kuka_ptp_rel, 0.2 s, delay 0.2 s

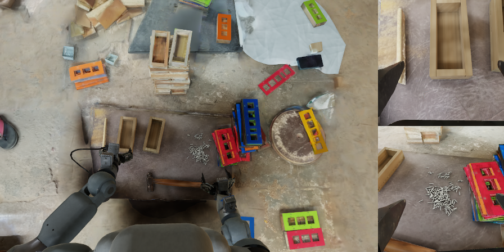R joints -115 72 29 123 12 -13 1, 302 -214 198, 81 13 -57, 17 -99 1, 101. L joints 72 -48 3 -110 -56 28 -37, 423 209 135, 66 -5 -75, -9 -100 -1, 100. Camera 126 -3 1387, 30 -8 -95, -2 -100 8

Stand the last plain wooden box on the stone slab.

L: GRIP(101.4)
